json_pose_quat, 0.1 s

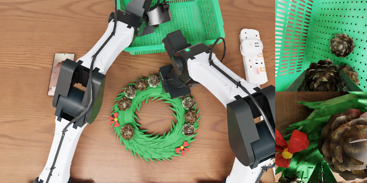R 324 -74 42, -3 21 -98, -95 -32 -4, 0. L 575 -8 82, 60 -23 -77, -79 -28 -54, 31. Camera 34 30 899, 32 -1 -95, 0 -100 1
{"right": {"position": [0.324, -0.074, 0.042], "rotation": [0.078, -0.810, 0.577, 0.072], "gripper": 0.000}, "left": {"position": [0.575, -0.008, 0.082], "rotation": [0.106, -0.733, 0.589, -0.324], "gripper": 0.031}}

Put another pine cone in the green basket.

{"right": {"position": [0.308, -0.088, 0.021], "rotation": [0.045, -0.811, 0.578, 0.075]}, "left": {"position": [0.599, -0.017, 0.045], "rotation": [0.111, -0.692, 0.631, -0.333], "gripper": 0.000}}
